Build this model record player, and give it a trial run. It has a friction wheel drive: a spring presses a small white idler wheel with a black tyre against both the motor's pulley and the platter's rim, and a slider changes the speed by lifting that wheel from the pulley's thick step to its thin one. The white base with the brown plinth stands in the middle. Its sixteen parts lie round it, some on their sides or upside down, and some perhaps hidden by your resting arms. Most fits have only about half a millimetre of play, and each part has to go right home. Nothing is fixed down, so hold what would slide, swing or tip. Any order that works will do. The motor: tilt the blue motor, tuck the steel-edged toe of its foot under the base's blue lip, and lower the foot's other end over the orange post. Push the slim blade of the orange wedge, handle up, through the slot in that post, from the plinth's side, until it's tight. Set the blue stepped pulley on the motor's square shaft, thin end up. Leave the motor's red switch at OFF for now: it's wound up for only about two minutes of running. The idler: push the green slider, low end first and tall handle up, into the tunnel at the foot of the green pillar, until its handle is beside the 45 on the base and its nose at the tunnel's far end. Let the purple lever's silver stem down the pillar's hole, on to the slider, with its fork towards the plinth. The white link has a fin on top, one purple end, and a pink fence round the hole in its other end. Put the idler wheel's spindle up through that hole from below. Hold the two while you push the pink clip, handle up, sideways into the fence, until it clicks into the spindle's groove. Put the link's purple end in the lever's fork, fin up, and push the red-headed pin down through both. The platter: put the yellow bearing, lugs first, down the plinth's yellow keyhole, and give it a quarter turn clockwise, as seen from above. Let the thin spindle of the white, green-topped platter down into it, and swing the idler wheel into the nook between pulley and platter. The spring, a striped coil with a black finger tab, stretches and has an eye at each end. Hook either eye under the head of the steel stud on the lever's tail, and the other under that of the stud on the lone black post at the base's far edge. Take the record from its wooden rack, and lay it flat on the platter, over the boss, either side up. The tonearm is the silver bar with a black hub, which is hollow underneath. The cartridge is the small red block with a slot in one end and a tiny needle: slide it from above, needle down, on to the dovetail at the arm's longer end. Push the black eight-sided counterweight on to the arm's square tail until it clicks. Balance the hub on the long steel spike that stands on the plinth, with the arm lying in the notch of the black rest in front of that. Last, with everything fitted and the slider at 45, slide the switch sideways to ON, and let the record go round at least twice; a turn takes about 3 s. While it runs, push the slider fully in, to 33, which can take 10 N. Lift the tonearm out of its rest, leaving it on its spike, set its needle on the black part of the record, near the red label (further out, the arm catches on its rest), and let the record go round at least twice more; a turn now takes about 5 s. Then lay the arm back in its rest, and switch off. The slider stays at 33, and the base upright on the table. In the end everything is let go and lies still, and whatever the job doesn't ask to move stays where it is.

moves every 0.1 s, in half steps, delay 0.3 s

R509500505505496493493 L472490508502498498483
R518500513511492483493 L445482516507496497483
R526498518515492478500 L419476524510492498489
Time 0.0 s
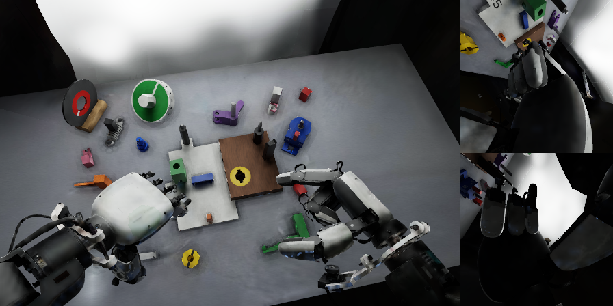C565 R524615280404478516491469405096 L472629272553578466554500584095

R522498517510496485500 L434486518508492501500
R520496515510496487493 L438484519508494499483
R520500515513492482493 L434480518509496495483
R524500516515490480495 L424476521509494497488
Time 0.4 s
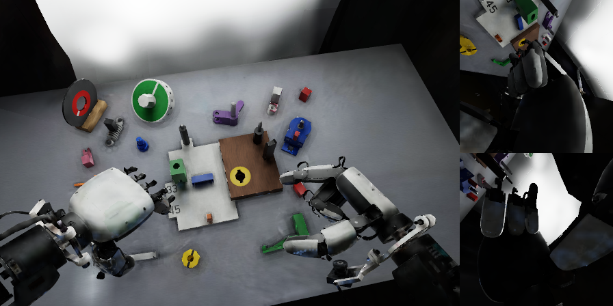C565 R526615280402485511493474404092 L467626273556576468554495584081

R527496520515492480493 L414476523508492499480
R529498521515492478494 L414474523510492498482
R527498520515492478495 L418476522510494498488
R527496520515492478492 L418478520509494497491
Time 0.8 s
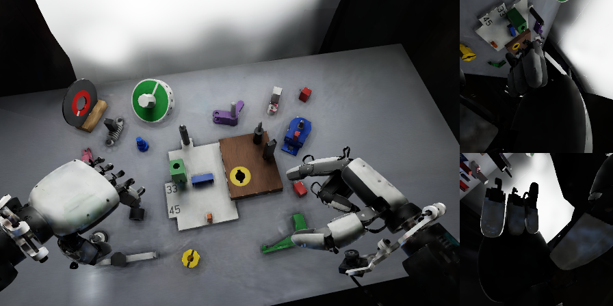C565 R530615283400496504496483402085 L454623276560576474550489586063

R527496520515490478493 L418476522510494498494
R525496520515492480500 L422478520510496500500
R527496520515492480492 L422480519508496499500
R526496518515492480493 L422478519509496497500
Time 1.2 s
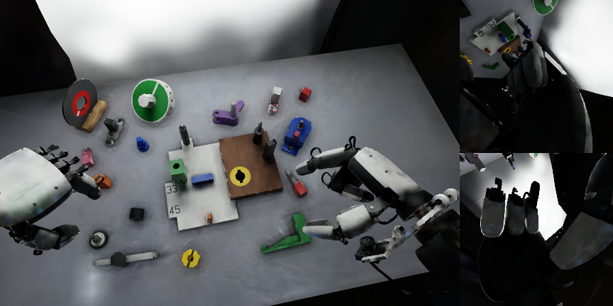C565 R534615286401510498501493400076 L441618280564575481546482587045

R528498518515492478500 L420480518508496499500
R531496521516490476493 L450494509
R535496524519488470494 L480502501
R538496528523486469489
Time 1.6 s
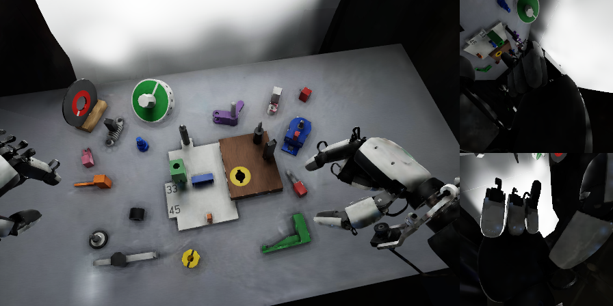C565 R538614288403522494506501400069 L428613284567573488542475587043

R538494528523486471492
R538496528521488471489
R538496528521488469492
R536494528523488469489
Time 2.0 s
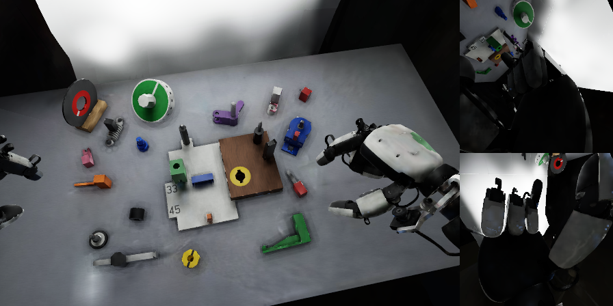C565 R544614292410543489518513402059 L421611286566575491542474587043

R537494526521486471492
R537494526521486471493
R539494526523488469500
R537494526521488471500
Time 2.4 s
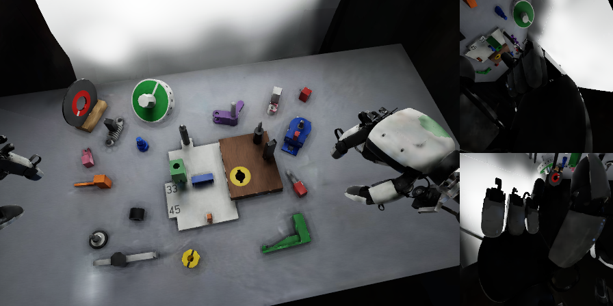C565 R551614297422562488531521407047 L421612286566574491542474587043

R535496524521488471500
R537496526521488471500
R537496526521486471500
R535496524520488473500
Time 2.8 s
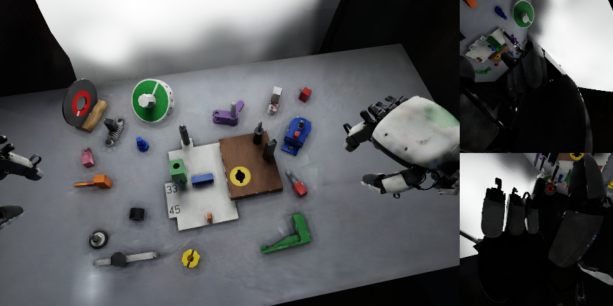C565 R557613301438578491545526414043 L421612286566574491542474587043

R529496521516490476500
R524498516511492481500
R515498510508496489500
R513498508507496491500
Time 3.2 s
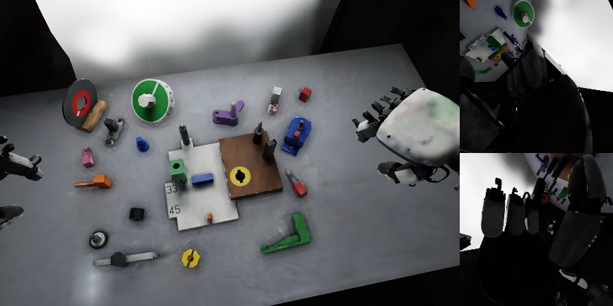C565 R563613305452588497556528422043 L421612286566574491542474587043

R513500508508496489500
R515500510508494487500
R515500510508494489500
R517500511508496487500
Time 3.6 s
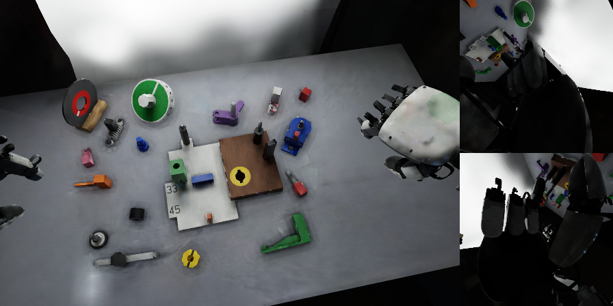C565 R566612307461592501562527427043 L421612286566574490542474587043

R513502506505498491500
R506502501
hold
hold
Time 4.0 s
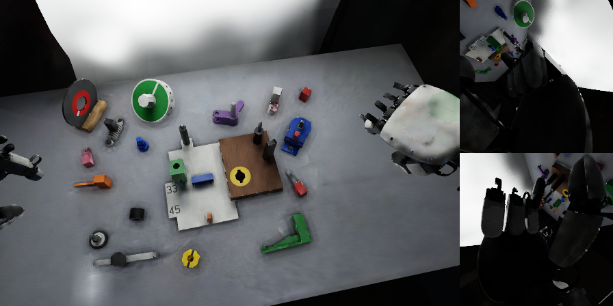C565 R569612309468595505567527430043 L421612286566574490542474587043

hold
R488500523496498499500
R477502543492496499500
R472496565496498499507
R467496568498498500507
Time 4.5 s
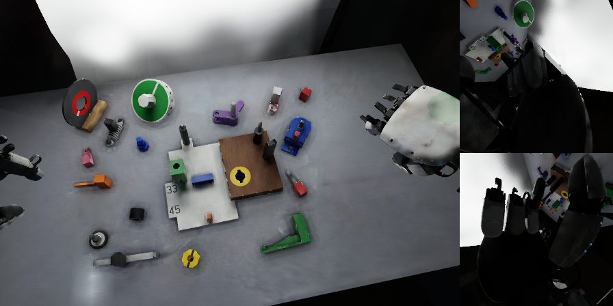C565 R569613309470595504567524430043 L421612286566574490542474587043

R467500568498496498508
R467504568499494496507
R467510572497494495512
R462518575495494495511
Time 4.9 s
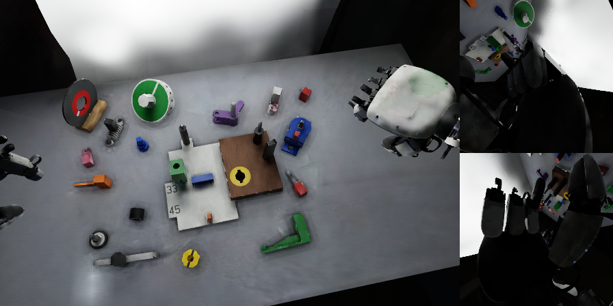C565 R566613318470595497568519429043 L421612286566574490542474587043

R469514560499494496509
R468528554496492497514
R464542549490492498512
R472546550490496497510
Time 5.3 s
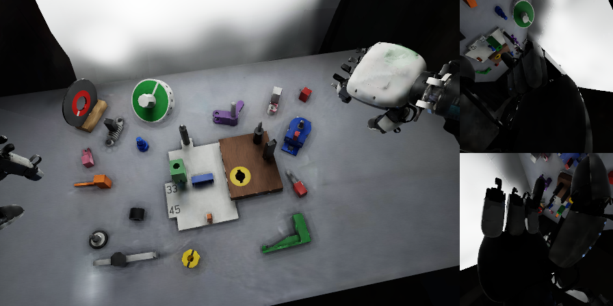C565 R562616330472596492569514429049 L421612286566574490542474587043

R472558538490494497508
R473566528490492497506
R477566521488494496505
R484544512492496499500
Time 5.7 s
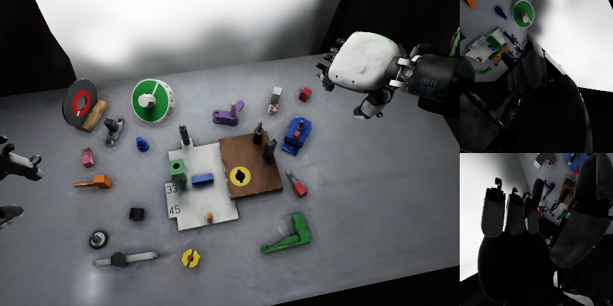C565 R558622340473595487571511431058 L421612286566574490542474587043

R487536506494496499500
R490536502494498499500
R495536503494498499500
R498532502
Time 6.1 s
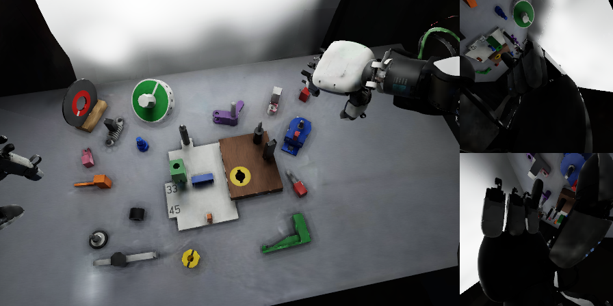C565 R554631343475595481574506433060 L421612286566574490542474587043

R494526499496498499500
R494522499
R494520501496498499500
R496520499
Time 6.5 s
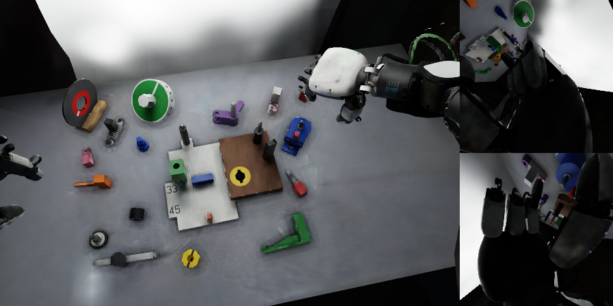C565 R555637344476595478574504433060 L421612286566574490542474587043

R496518499496498497500
R496514499
R496508501
R496504499
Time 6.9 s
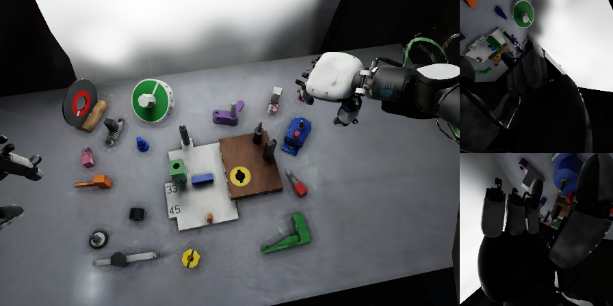C565 R554640344476594476574502433060 L421612286566574490542474587043

R498504498
hold
hold
hold
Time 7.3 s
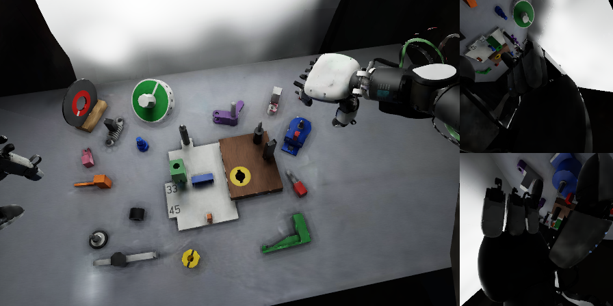C565 R554641344477594475575501433060 L421612286566574490542474587043

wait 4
R475512492
R456522485
R458520485
R458522483496498501500
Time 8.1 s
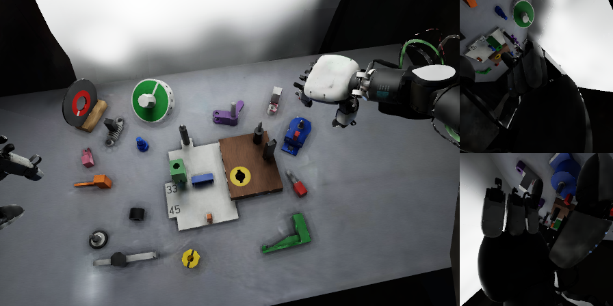C565 R554642344477594475575500434060 L421612286566574490542474587043

R465522489
R471522492
R483524495
R492524497
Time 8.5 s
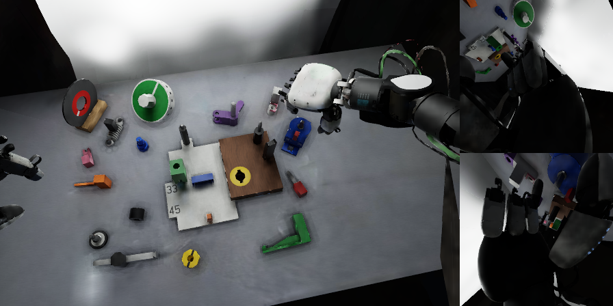C565 R546646342477594474576500435060 L421612286566574490542474587043

R496522497
R500520500
R502516502
R500516500
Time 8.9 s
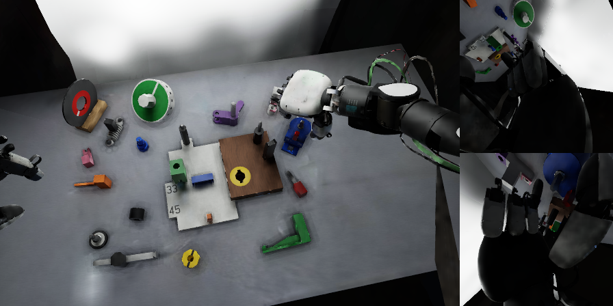C565 R543650341477594474575500434060 L421612286566574490542474587043

R500516500
R500514500
R500508500
hold
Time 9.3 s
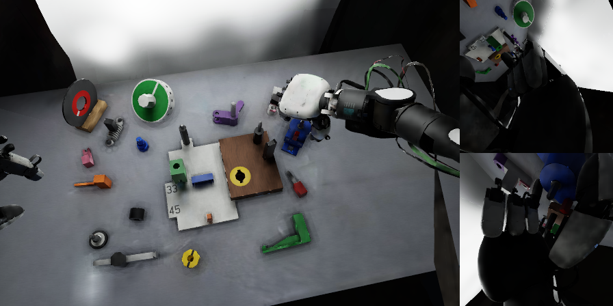C565 R543653341477594474575500434060 L421612286566574490542474587043

R500500500500500500460
R500498500502500500460
R500498500502500500460
R502500500500500500460
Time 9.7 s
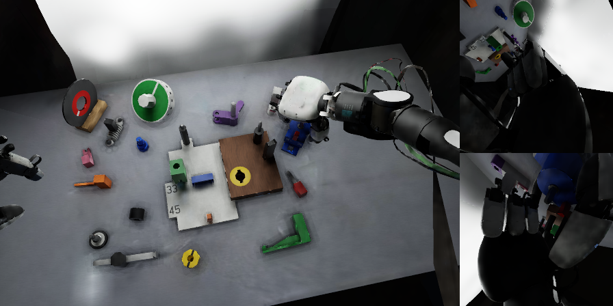C565 R543654341477594474575500434056 L421612286566574490542474587043

R500500500500500500460
R500500500500500500460
hold
hold
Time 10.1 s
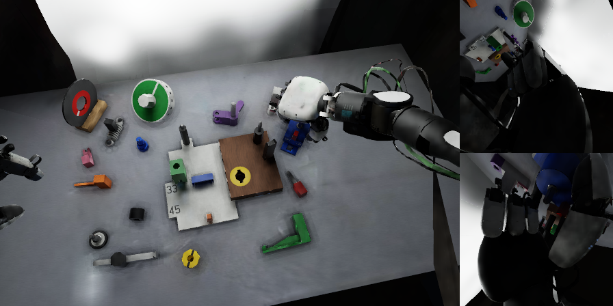C565 R543654341477594474575500434051 L421612286566574490542474587043

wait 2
R500472502
R502446502
R498412500500496502490
R497384506502494502490
R488374500502488502490
R477374490500486502490
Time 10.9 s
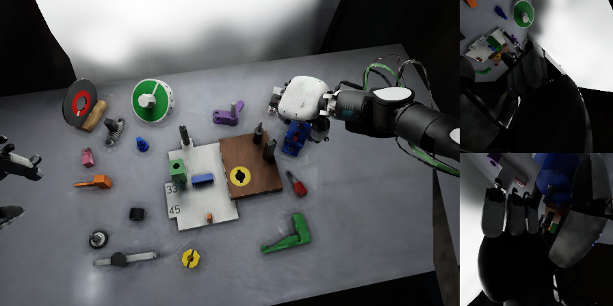C565 R542650339479593471576497435051 L421612286566574490542474587043

R456386473495482503490
R439396462495478505490
R435424460495478505490
R435446460495480503490
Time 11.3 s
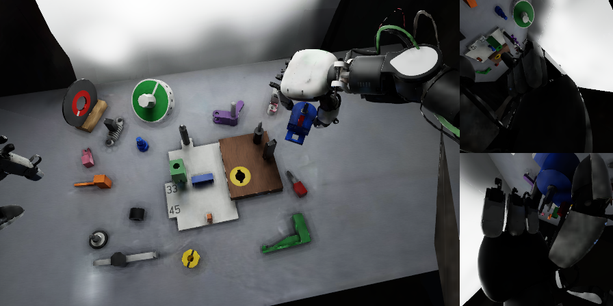C565 R541632337480592467579495439051 L421612286566574490542474587043

R438460458493480503490
R456474473496486501490
R452480468495488503490
R445484461493486503490
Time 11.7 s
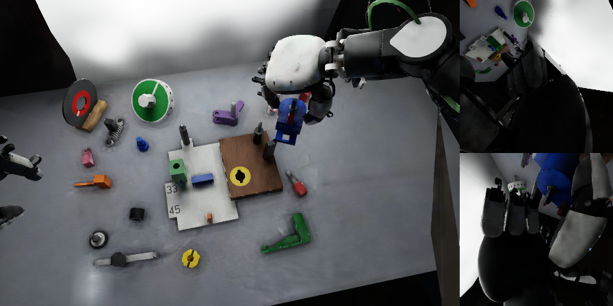C565 R531618329483590459586493449051 L421612286566574490542474587043

R437482452491482503490
R433490451491480503490
R429496449490480502490
R429502447490480502490
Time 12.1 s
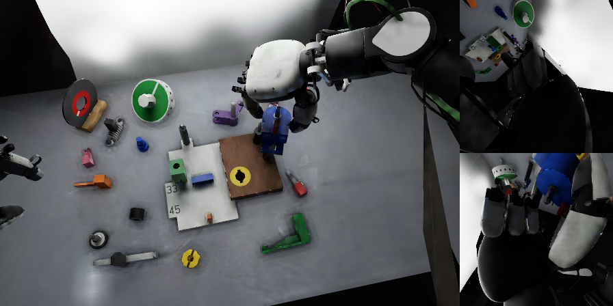C565 R521615322487587453591491458051 L421612286566574490542474587043

R431512447490480502490
R433520447490482502490
R437524450490484502490
R440534452490484502490
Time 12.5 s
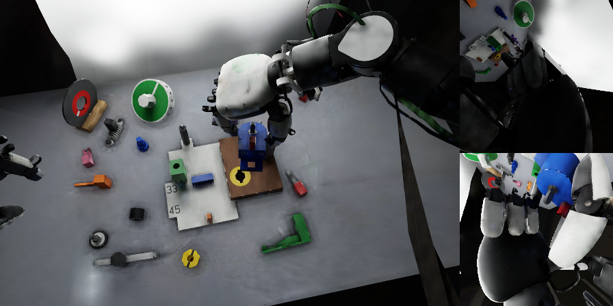C565 R510615313492584446595490470051 L421612286566574490542474587043

R444542455490484502490
R448548458490484500490
R455556463490486500490
R460564468490488500490
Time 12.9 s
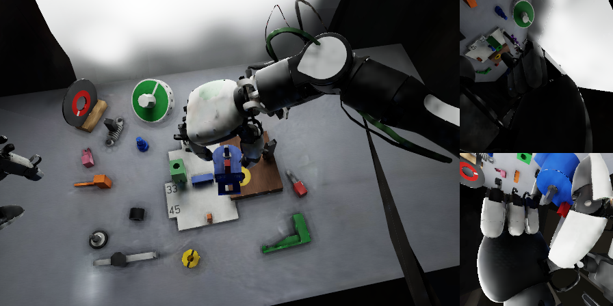C565 R499620304497580441598490482051 L421612286566574490542474587043

R468564473490490500490
R479544479492494501490
R486534486494496501490
R489530490
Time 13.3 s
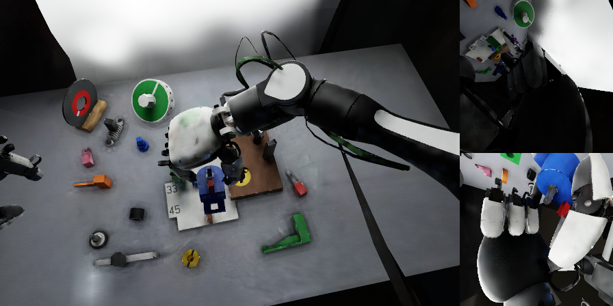C565 R492630299502578438599490490051 L421612286566574490542474587043

R493532495496498499490
R493528495
R492522497
R493516495496498501490
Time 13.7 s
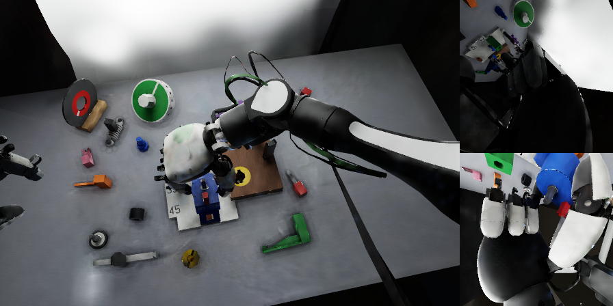C565 R489638296505576436599490495051 L421612286566574490542474587043

R493512495
R493512495
R495512495
R495512495498498502490
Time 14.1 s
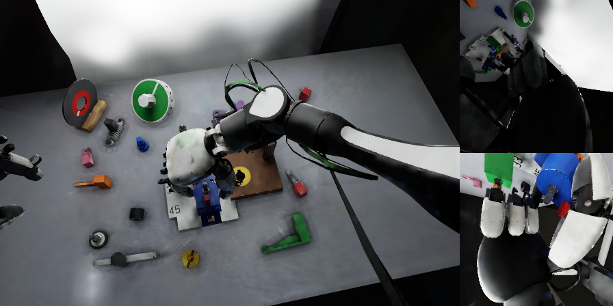C565 R489644296506576435599489496051 L421612286566574490542474587043

R494506497
R494500497
R496496497
R496494497
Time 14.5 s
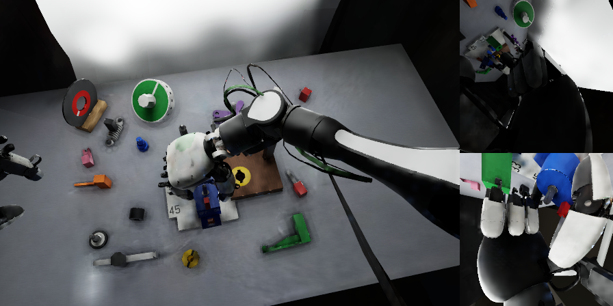C565 R489646296506575434599489497051 L421612286566574490542474587043

R496494497
R496494499
R496496499
R498496500
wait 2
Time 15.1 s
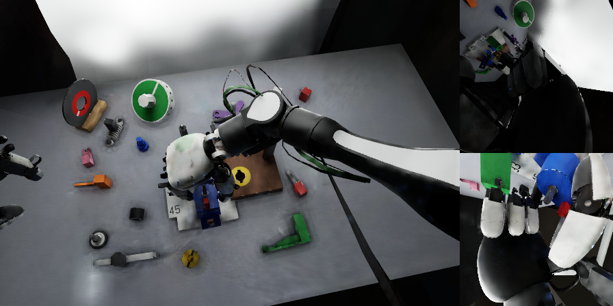C565 R489647295506575434599489497051 L421612286566574490542474587043

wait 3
R499506504
R497510508
R498514510
R499512504
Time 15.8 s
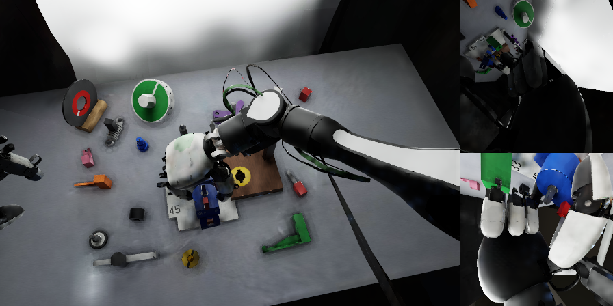C565 R489646295506575434599490497051 L421612286566574490542474587043

R500508500
R500504498
R500504498
R502504498
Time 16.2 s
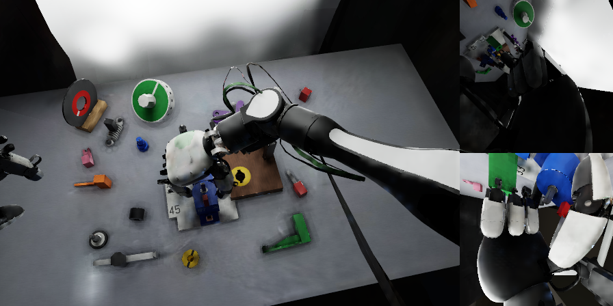C565 R488648297505575434599490497051 L421612286566574490542474587043

R502504498
R502504498
hold
hold
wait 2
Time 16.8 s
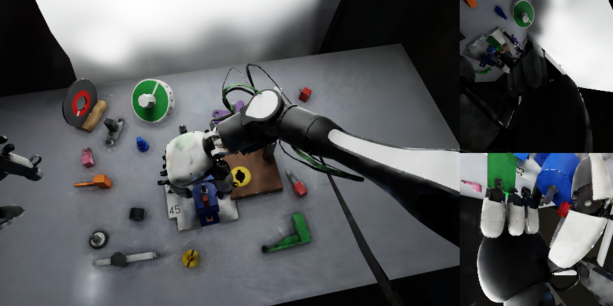C565 R488648297506575434599490497051 L421612286566574490542474587043

R500500500502502500490
R502502500504504499490
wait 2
R503500505
R503500505
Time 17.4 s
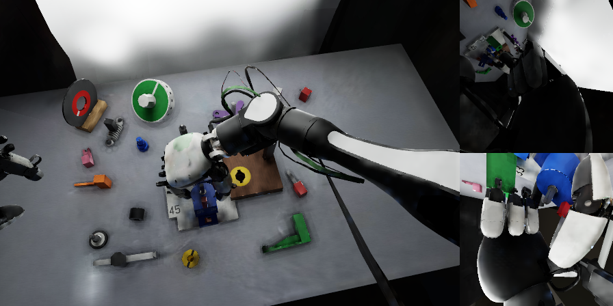C565 R488648296505575435599490496051 L421612286566574490542474587043

hold
hold
hold
hold
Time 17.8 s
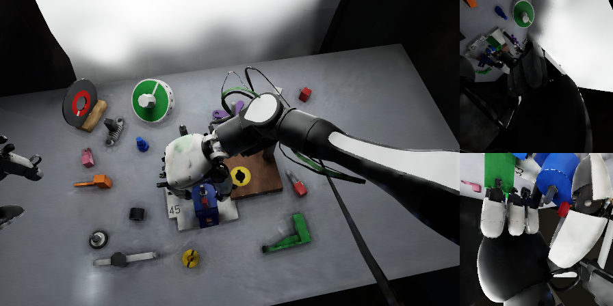C565 R488648296506576435599489496051 L421612286566574490542474587043

hold
R500500502502500502490
R499502506506500503490
R501502508
R501504508506502501490
R501504508506502501490
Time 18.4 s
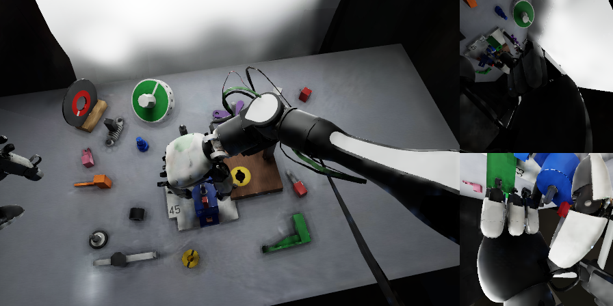C565 R488648297505576436599490496051 L421612286566574490542474587043

R501504508
R499504508504500501490
R499504508506500501490
R499504508
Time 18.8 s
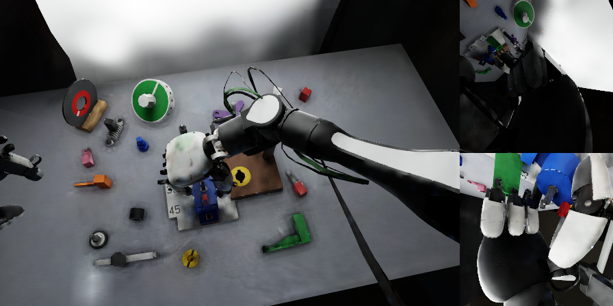C565 R488649299504579439599491495051 L421612286566574490542474587043

R497504508504500501490
R497502508
R497500510
R497500508
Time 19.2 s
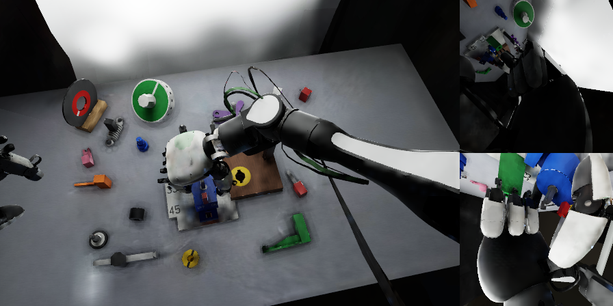C565 R488649300504580440599491494051 L421612286566574490542474587043

R499500508
R499500508
R499500508
R499500508
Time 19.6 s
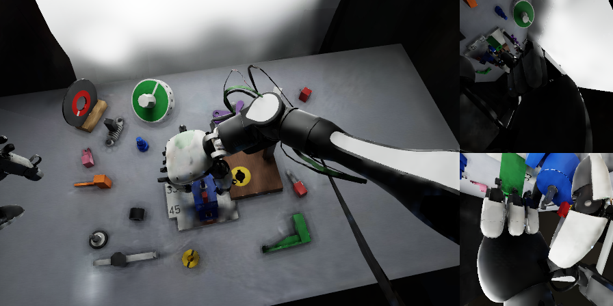C565 R488649300504580440599491495051 L421612286566574490542474587043

R499500508
R499500508
R499500508
R500500500500500500490
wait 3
R500502498506500501490
R503504496510500502490
R503506496514502504490
R503504496514502504490
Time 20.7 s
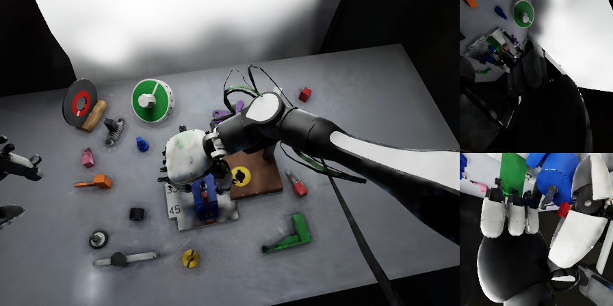C565 R488649300504580440599491495051 L421612286566574490542474587043

R505506497514502502490
R505506495516502502490
R503506492518502503490
R503506492516502504490
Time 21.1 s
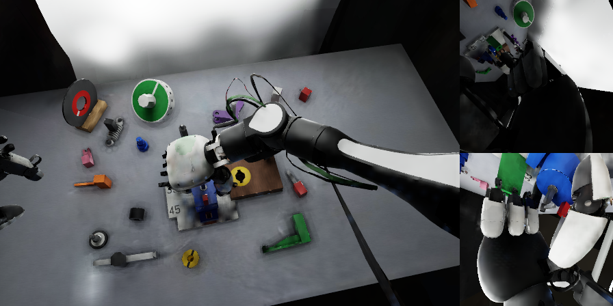C565 R488650300502585448600494494051 L421612286566574490542474587043

R503506492514500504490
R505506493512502502490
R503506494512502502490
R503508492508500501490
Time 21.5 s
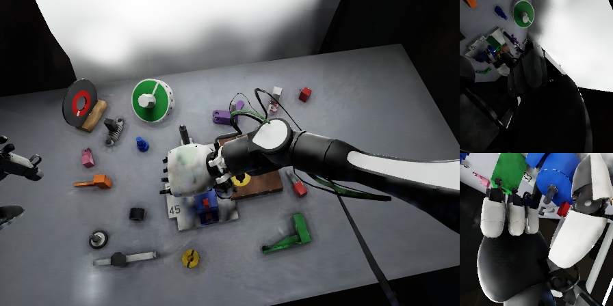C565 R488651299500590457600497494051 L421612286566574490542474587043

R501508492504500501490
R501508494
R503508494
R503508496
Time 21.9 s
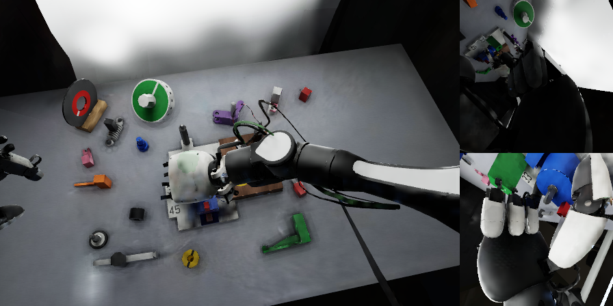C565 R488652299498594465600500494051 L421612286566574490542474587043

R503508496
R503508496
R503508496
R502504498
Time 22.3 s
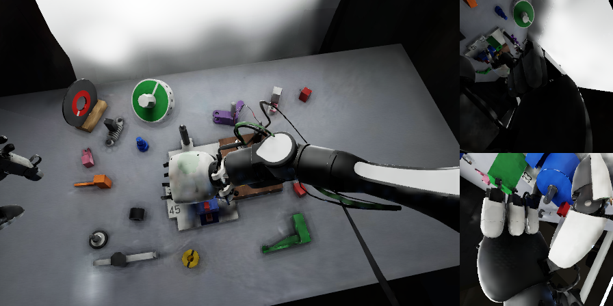C565 R488652299498594466600500494051 L421612286566574490542474587043

R500504498
R500504498
R500504498500502500517
R500502498502502500517
R500502500502502500514
R499500494498498500508
R500500490496496501506
R499500492498496502505
